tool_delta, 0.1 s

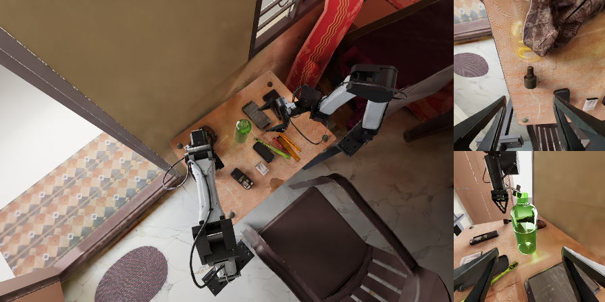R 162 854 372, -94 11 -31, -31 2 95, 98. L -75 867 154, 0 100 -1, 83 1 56, 73. Camera 958, 0 96 26, 100 0 0

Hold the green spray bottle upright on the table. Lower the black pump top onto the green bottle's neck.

R503496511501503499500 L499501506500500500499
